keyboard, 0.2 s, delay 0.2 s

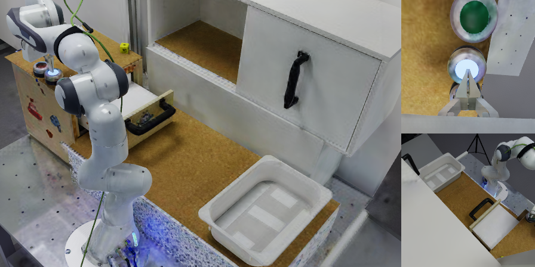R -539 1006 1501, -1 100 1, -58 0 -82, 0. Camera 1284, 3 66 75, 100 -5 0

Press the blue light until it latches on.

> d6 r21 w4 z41
